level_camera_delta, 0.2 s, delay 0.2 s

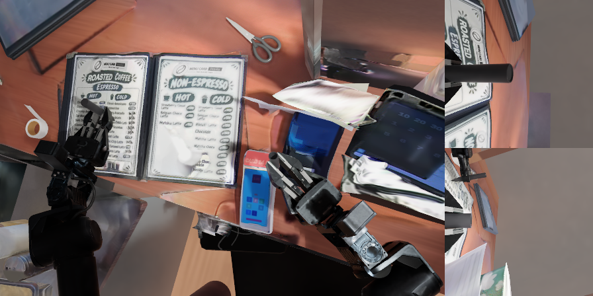R -64 704 30, -68 -5 73, 68 30 66, 17. L -477 788 156, 17 33 93, 98 1 -18, 18. Camera 871, -23 97 9, 97 23 0

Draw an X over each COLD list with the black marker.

R500500500500500500484 L517507459498500499482
